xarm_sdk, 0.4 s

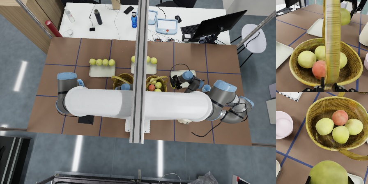R 357 -363 175, 8 13 -99, 91 40 12, 77. L 315 -74 129, 23 -67 -70, -92 -39 7, 22. Camera -171 -12 1587, 29 2 -96, 5 -100 0
right.set_servo_cartesian([357.3, -362.5, 175.3, 172.8, -4.8, 114.5])
right.set_gripper_position(744)
left.set_servo_cartesian([315.0, -73.8, 128.5, 174.4, -45.0, -62.9])
left.set_gripper_position(212)

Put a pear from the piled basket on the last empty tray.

right.set_servo_cartesian([486.3, -484.1, 99.9, 175.1, 4.1, 109.6])
right.set_gripper_position(360)
left.set_servo_cartesian([314.7, -73.8, 128.7, 174.4, -45.0, -62.9])
left.set_gripper_position(0)
